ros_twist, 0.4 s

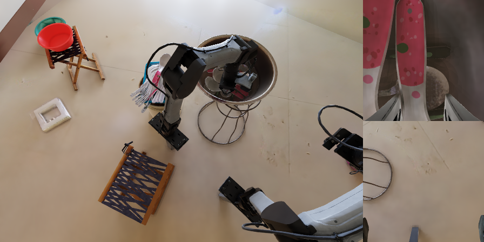R 270 -279 669, 45 -1 -89, 0 -100 1, 98. L 318 143 482, 1 -15 -99, -92 -39 5, 40. Camera -133 11 1169, 25 24 -94, 69 -72 0

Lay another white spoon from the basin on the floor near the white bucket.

right_twist: {linear: {x: 0.000, y: 0.000, z: 0.000}, angular: {x: 0.00, y: 0.00, z: 0.00}}
right_gripper: {position: 0.098}
left_twist: {linear: {x: 0.001, y: -0.001, z: -0.007}, angular: {x: -0.01, y: 0.00, z: -0.01}}
left_gripper: {position: 0.039}
